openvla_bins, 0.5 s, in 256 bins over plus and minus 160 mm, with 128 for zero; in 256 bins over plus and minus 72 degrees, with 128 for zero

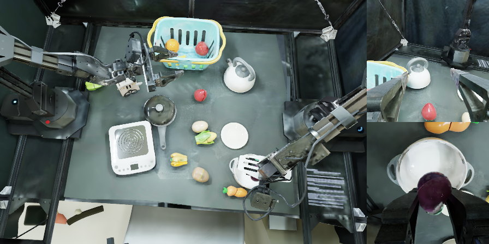R 233 154 795, 1 28 96, -97 -24 8, 23. L -27 -177 749, 98 -20 8, 21 88 -42, 59. Camera 899, 1 -30 -95

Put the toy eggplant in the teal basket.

103 49 96 125 124 115 54 128 128 128 128 128 128 255
